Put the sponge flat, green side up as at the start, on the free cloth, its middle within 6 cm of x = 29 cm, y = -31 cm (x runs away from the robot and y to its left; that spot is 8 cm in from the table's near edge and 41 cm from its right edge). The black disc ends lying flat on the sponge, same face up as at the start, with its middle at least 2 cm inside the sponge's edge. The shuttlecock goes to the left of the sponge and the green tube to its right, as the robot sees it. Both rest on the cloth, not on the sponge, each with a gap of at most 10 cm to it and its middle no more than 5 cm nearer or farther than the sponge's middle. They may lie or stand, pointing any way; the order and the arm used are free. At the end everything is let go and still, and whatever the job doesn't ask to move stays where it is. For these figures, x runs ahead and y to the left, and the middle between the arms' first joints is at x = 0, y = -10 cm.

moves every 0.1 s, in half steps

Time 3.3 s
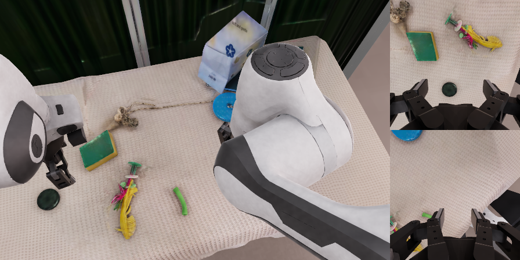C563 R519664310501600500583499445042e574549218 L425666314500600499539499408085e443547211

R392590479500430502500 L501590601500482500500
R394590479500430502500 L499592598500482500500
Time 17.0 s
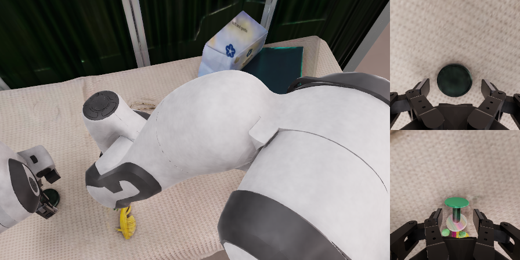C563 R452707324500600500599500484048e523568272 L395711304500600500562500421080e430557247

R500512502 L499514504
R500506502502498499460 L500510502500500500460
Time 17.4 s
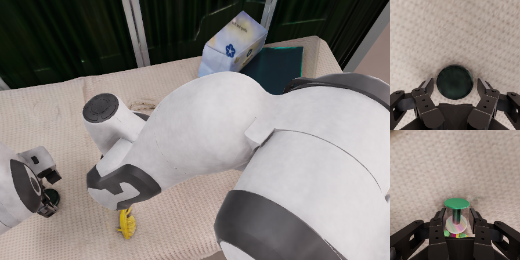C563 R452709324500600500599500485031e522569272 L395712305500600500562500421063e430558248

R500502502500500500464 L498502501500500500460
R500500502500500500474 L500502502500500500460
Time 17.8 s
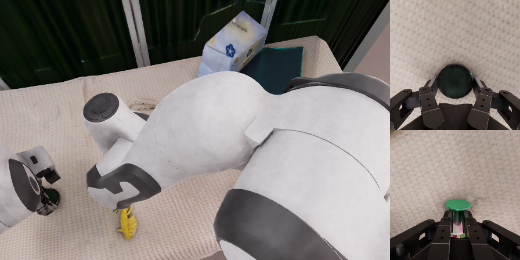C563 R452709324500600500599500484013e522569272 L395712305501600500562500421054e429558248

R500500500500500500487 L500504500500500500460
R500500500500500500487
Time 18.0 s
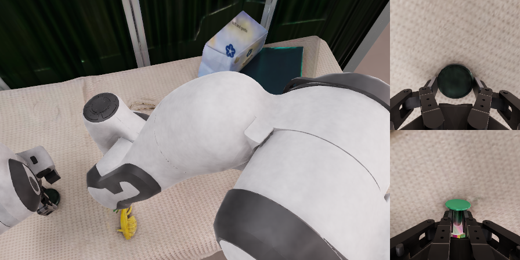C563 R452709324500600500599500484013e522569272 L395712305501600500562500421054e429558248

hold
hold
R500484500
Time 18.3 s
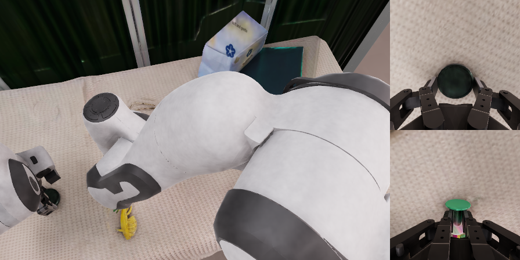C563 R452708324500600500599500484013e523569272 L395712305501600500562500421054e429558248

R500468500 L500504500498500501490
R515432499
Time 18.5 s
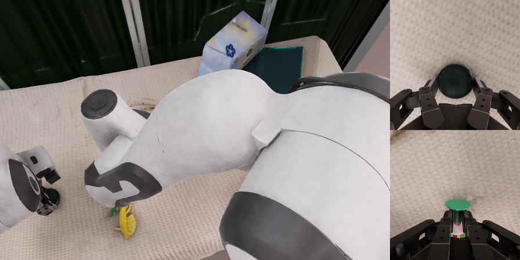C563 R452704325500600500599500484013e525566270 L395712305501600500562500421054e429558248

R531412499
R580422500
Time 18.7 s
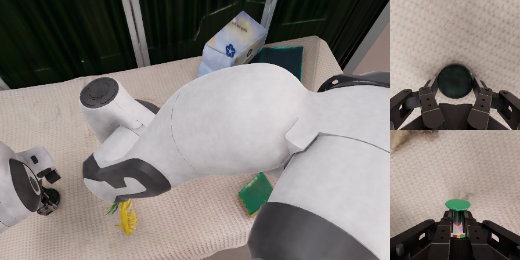C563 R457694325500600500599500484013e530561267 L395712305500600500562499421054e430558248

R617448501
R642484500
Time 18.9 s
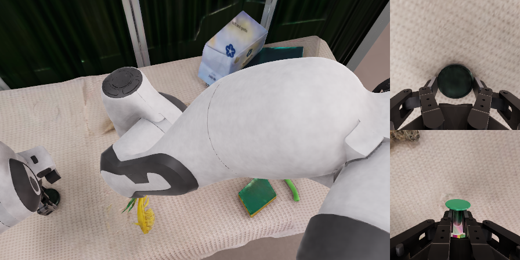C563 R470690325501600500599499484013e538556262 L395712305500600500562499421054e430558248

R637494501
R631508500
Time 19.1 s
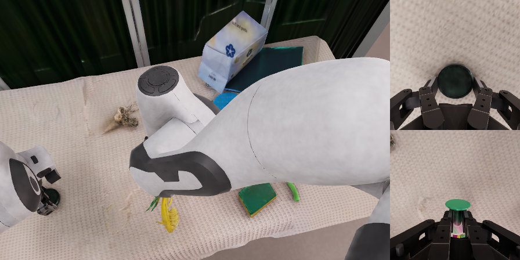C563 R484690325501600500599499484013e545553259 L395712305500600500562499421054e430558248

R633518503
R610546503
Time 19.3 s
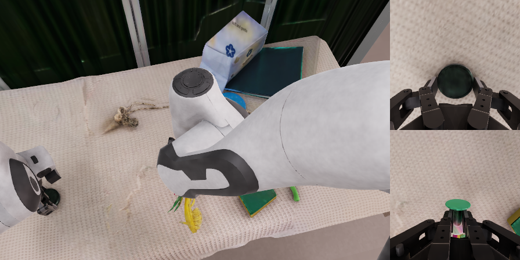C563 R498693326501600500599499484013e548552258 L395712305500600500562499421054e430558248

R584566501
R535570500
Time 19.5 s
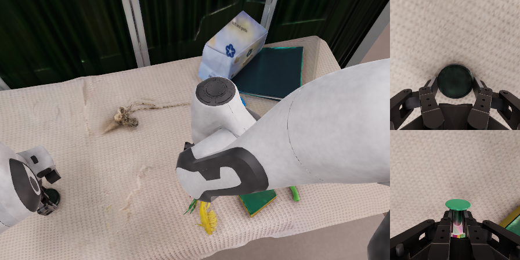C563 R505700325501600500599499484013e548553260 L395712305500600500562499421054e430558248

R510560502
R493536504
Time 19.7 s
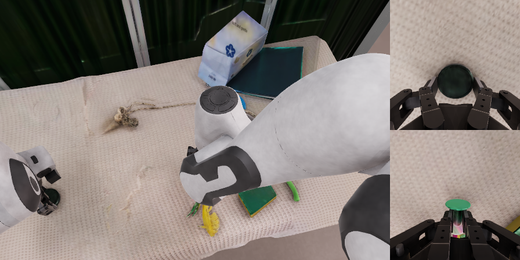C563 R506705325501600500599500484013e546555265 L395712305500600500562499421054e430558248

R496528501
R498514501 L500484500
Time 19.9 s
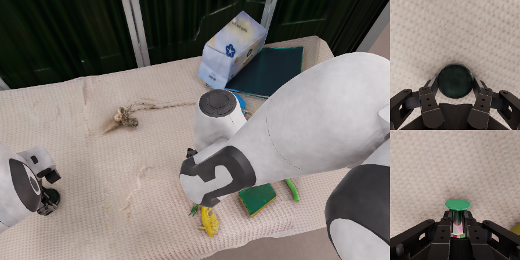C563 R506708325500600500599500484013e544556267 L395712305500600499562499421054e430558248

R498508501 L500466500
R498502501500500500533 L520428503
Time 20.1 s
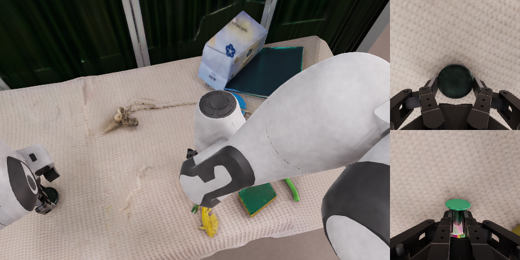C563 R506708325500600500599500484013e544556267 L395708305500600499562499421054e431556244

R498502501500500500533 L539406501
R500484502500500500533 L589422498
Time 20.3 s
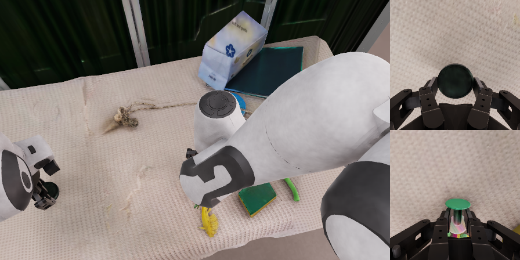C563 R506708326500600500599500484026e544556267 L401698306501600499562499421054e434552235

R498466501500500500524 L620450497
R506426501500500500515 L644486499
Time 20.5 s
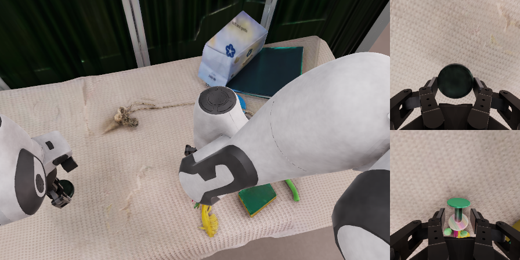C563 R506703326500600500599500484043e547554263 L415695305501600499561499421054e437549228

R515402499500500500507 L643494505
R559402510 L634496505
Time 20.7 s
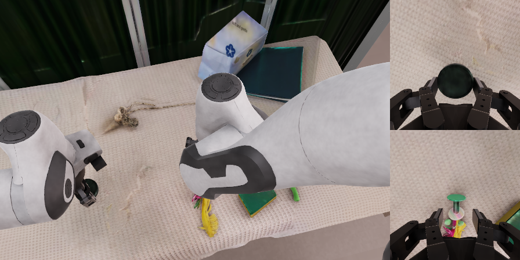C563 R508693326500600500599500484046e553550256 L429694306500600499561499421054e440549227

R596420519 L635498503
R631460529 L639498504
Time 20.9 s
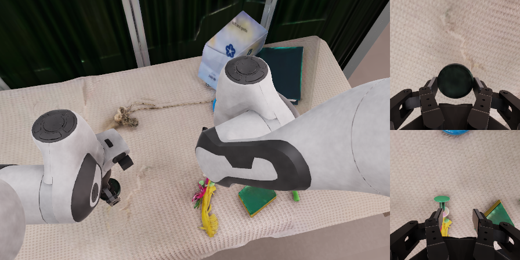C563 R519685329500600500599500484046e559548249 L444694306500600499561499421054e443549226

R633480529 L639498504
R631496529 L638500506
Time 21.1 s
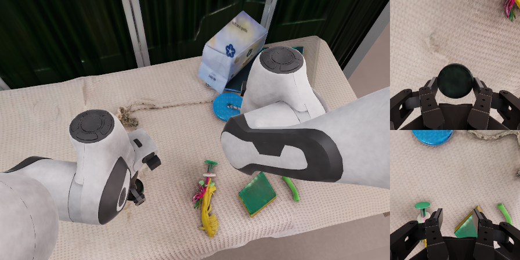C563 R533684332500600500599500484046e563548246 L458694306500600499561499421054e446549227

R632500531 L638502506
R632500531 L638500506
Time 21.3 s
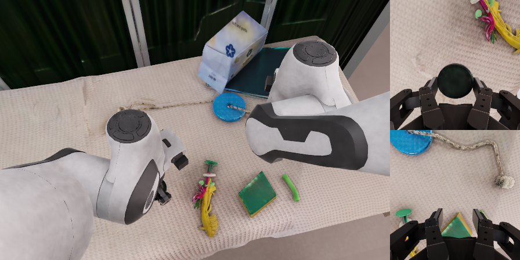C563 R547684335500600500599500484046e565548246 L473694306500600499561499421054e449550229

R633500529 L638498506
R632500533 L636498507
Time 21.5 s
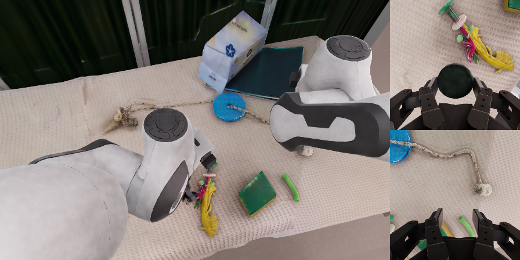C563 R561684338500600500599500484046e567548247 L488694307501600499561499421054e452551232

R632500533 L636502507
R632502533 L638502508
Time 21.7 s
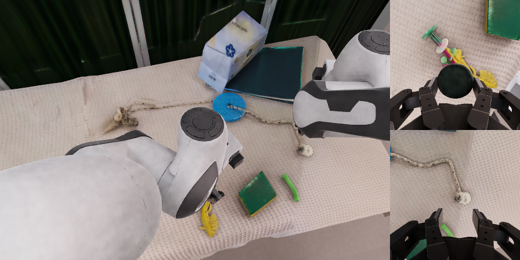C563 R575684341500600500599500484046e569548250 L502694307501600499562499421054e456553236

R628500532 L638500508
R611500528 L636506507
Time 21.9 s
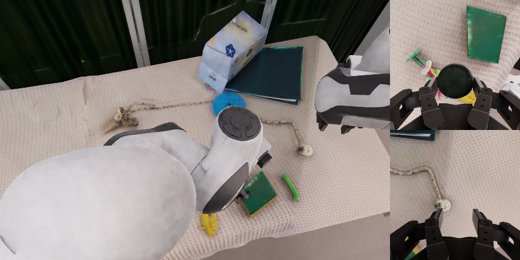C563 R588684344500600500599500484046e570549253 L517694307501600499561499421054e461555240

R593500526 L634514509
R559502518 L603532508
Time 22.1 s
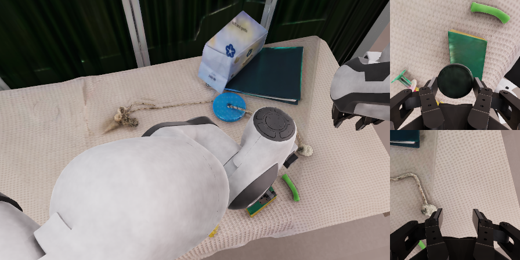C563 R597684346500600500599500484046e570550257 L530697307501600499561499421054e466559245

R540502512 L576542508
R515502506 L529542507
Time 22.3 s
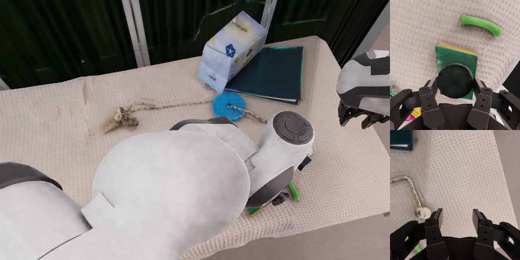C563 R600684347500600500599500484046e570550258 L536701307500600498562498421054e470563249

R505500503 L511536507
L497524503
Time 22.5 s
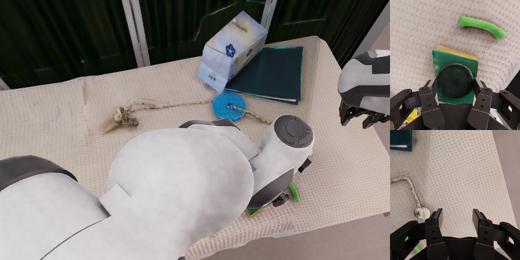C563 R601684347500600500599500484046e570550259 L537705308500600498562498421054e472565251

L499518504
L501508502
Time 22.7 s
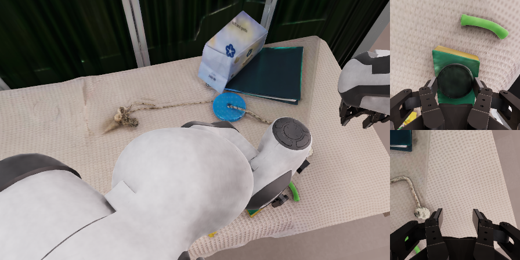C563 R601684347500600500599500484046e570550259 L537706308500600498562499421054e472565251

L501502502
hold
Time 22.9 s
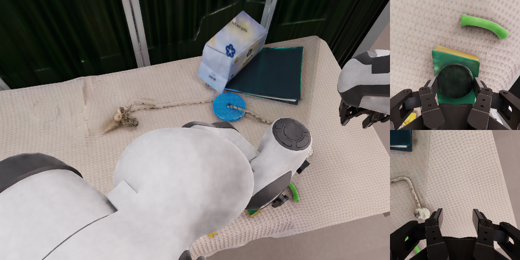C563 R600684348500600500599500484046e570550259 L537707308500600498562499421054e473566252

hold
hold
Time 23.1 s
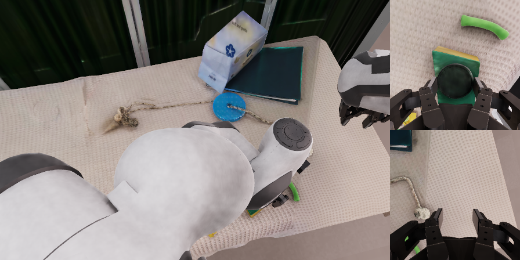C563 R600684348500600500599500484046e570550259 L537707308500600499562499421054e473566252

hold
hold
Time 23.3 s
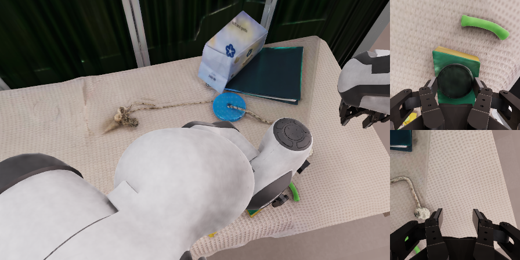C563 R601684348500600500599500484046e570550259 L537707308500600499562499421054e473566252

L500500502502500500520
L500500502504500501520
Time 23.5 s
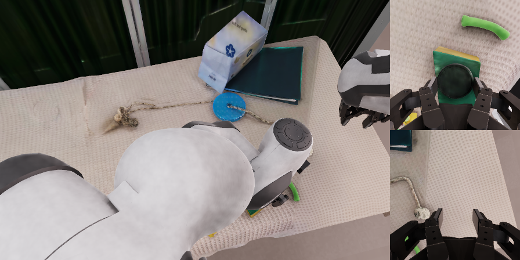C563 R601684348500600500599500484046e570550259 L537707308500600500562500421057e473566251

L500486500502500500520
L499474498500500500514
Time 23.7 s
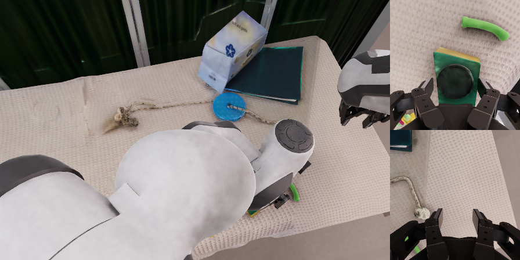C563 R601684348500600500599500484046e570550259 L537705309500600501562501421071e473565250

L499442498500500500506
L499424496
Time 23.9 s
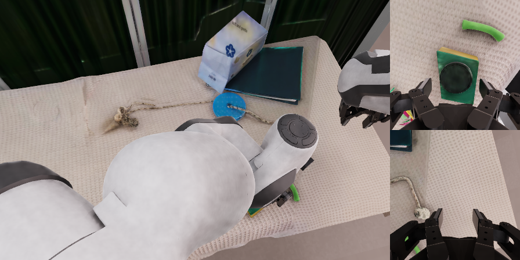C563 R601684348500600500599500484046e570550259 L537699309500600501562501421074e471562247

L499416494
L497424495
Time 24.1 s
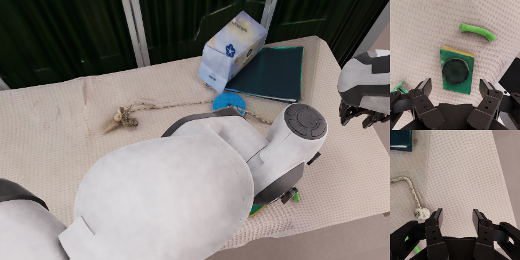C563 R601684348500600500599500484046e570550259 L537690308500600501562501421074e468559243

L497452497
L499468498
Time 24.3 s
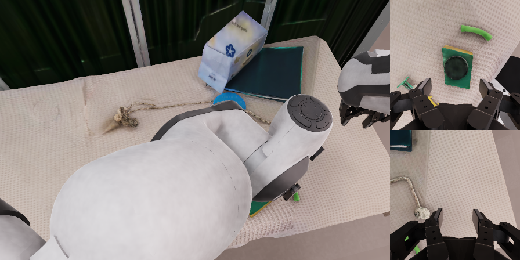C563 R601684348500600500599500484046e570550259 L537685308500600501562501421074e466557240

L501490496
L501496496
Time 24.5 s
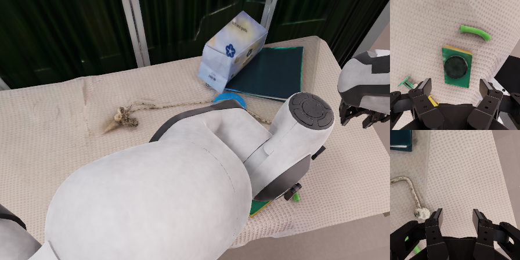C563 R601684348500600500599500484046e570550259 L537684308500600501562501421074e466557240

hold
hold
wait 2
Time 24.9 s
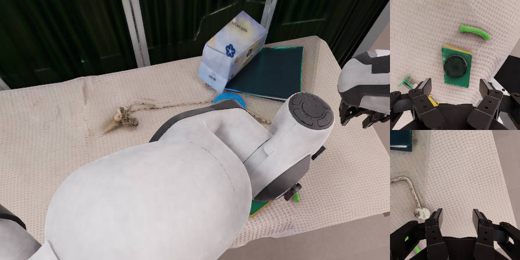C563 R601684348500600500599500484046e570550259 L537684308500600501562501421074e466557240

hold
hold
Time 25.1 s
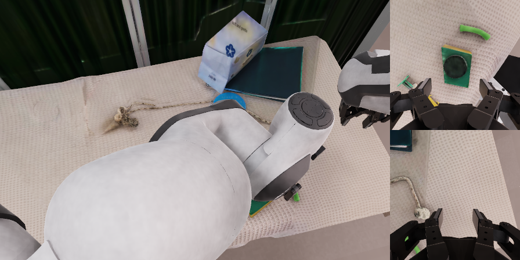C563 R601684348500600500599500484046e570550259 L537684308500600501562501421074e466557240

hold
hold
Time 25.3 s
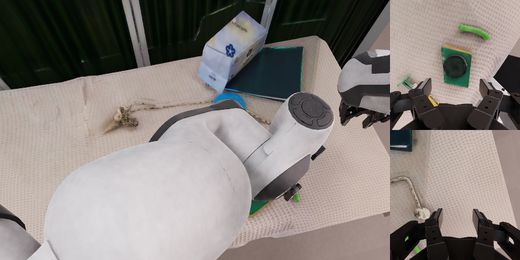C563 R601684348500600500599500484046e570550259 L537684308500600501562501421074e466557240

hold
hold
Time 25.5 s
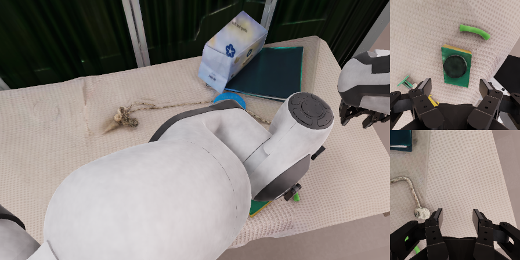C563 R601684348500600500599500484046e570550259 L537684308500600501562501421074e466556240

hold
hold
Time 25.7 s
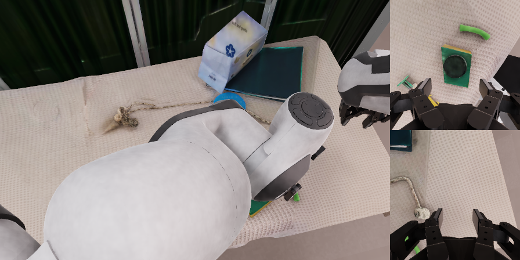C563 R601684348500600500599500484046e570550259 L537684308500600501562501421074e466556240

hold
hold
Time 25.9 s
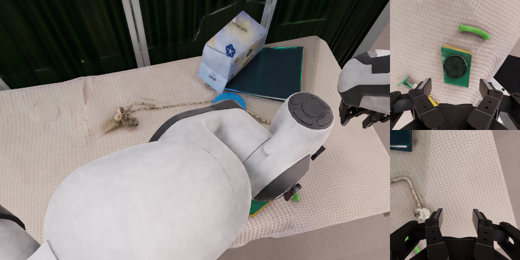C563 R601684348500600500599500484046e570550259 L537684308500600501562501421074e466556240

done
